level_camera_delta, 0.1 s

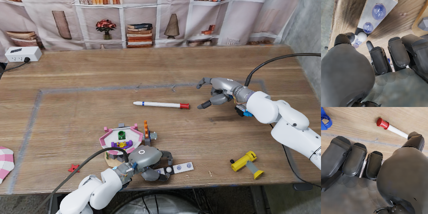R 157 741 553, -50 87 4, -8 0 -100, 80, tips -58 -119 234, -59 -216 234, -14 -138 140, 5 -143 133, 21 -150 124. L 27 848 312, 50 86 -8, 17 -1 99, 31, tips -66 148 221, -65 187 221, -32 150 130, -10 154 129, 2 168 110. Camera 875, 0 82 57, 100 0 0

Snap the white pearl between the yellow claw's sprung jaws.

R500500500500500500502t500499500i500501500r500500500 L503507500500500500502t500500500i500500500m500500500
